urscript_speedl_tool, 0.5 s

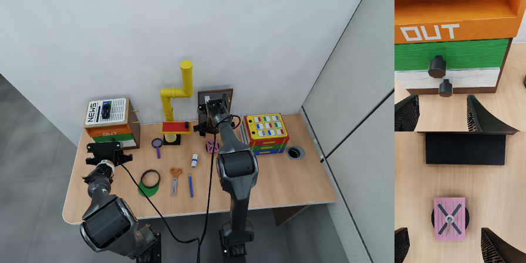R 50 807 524, -1 99 17, 99 -1 10, 69. L -352 792 436, -14 60 79, 99 7 12, 46. Camera 916, -2 83 55, 100 2 0

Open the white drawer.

speedl(in_tool([0.000, 0.000, 0.000, 0.00, 0.00, 0.00]), a=5) # right
rq_move(78) # right
speedl(in_tool([-0.022, -0.006, 0.021, -0.06, -0.07, -0.04]), a=5) # left
rq_move(137) # left
